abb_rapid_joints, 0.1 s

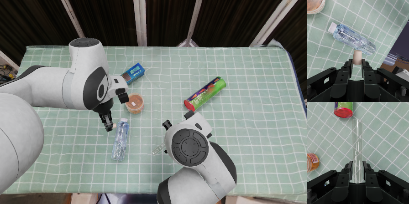R joints 8 -15 20 -164 -14 162 44, 370 -79 156, 26 -4 -96, -73 -66 -17, 19. L joints -39 4 30 -135 -8 117 14, 399 168 157, -37 -3 -93, -82 -46 34, 18. Camera 226 5 835, 37 0 -93, 5 -100 2
T_ROB_R: MoveAbsJ [8.1,-14.9,19.6,-163.8,-13.7,161.8,44.2], vmax, fine, tool0;
T_ROB_R: g_MoveTo 18.9;
T_ROB_L: MoveAbsJ [-38.7,4.3,29.9,-135.1,-8.1,116.9,13.6], vmax, fine, tool0;
T_ROB_L: g_MoveTo 17.5;

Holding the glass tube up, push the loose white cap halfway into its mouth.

T_ROB_R: MoveAbsJ [14.8,-14.4,12.7,-162.3,-18.3,158.8,10.5], vmax, fine, tool0;
T_ROB_R: g_MoveTo 0.4;
T_ROB_L: MoveAbsJ [-38.8,13.6,26.7,-124.2,-12.8,107.0,20.7], vmax, fine, tool0;
T_ROB_L: g_MoveTo 0.1;
